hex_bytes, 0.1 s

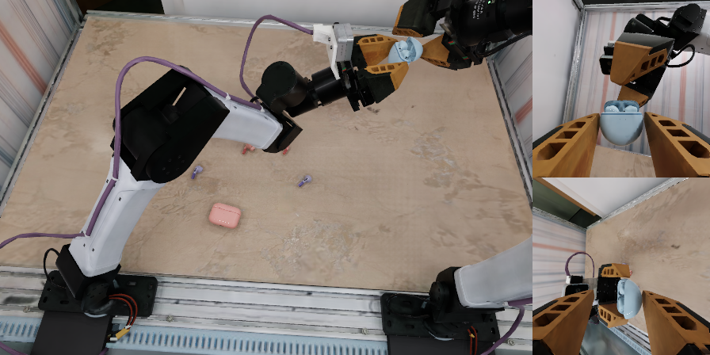R 229 392 459, -54 70 46, 78 62 -4, 59. L 214 423 455, 87 -48 10, 4 -13 -99, 49. Camera 716, 2 87 48, 100 -2 0

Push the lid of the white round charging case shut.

8008008008027FD80C5A0800800800800800800834
